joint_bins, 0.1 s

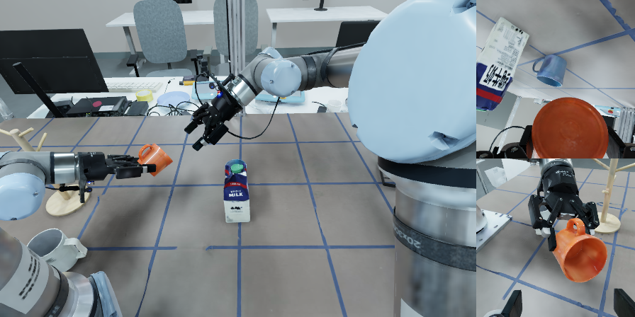R joints 106 -62 84 -98 -36 -105, 508 132 238, -36 75 -56, 91 41 -4, 88. L joints -54 -88 -142 -52 24 265, 473 251 182, 47 -79 -40, 74 60 -31, 67. Camera -19 -14 640, 74 2 -67, 0 -100 -2

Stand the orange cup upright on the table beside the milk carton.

128 128 128 128 128 128 255 126 125 129 119 124 147 79
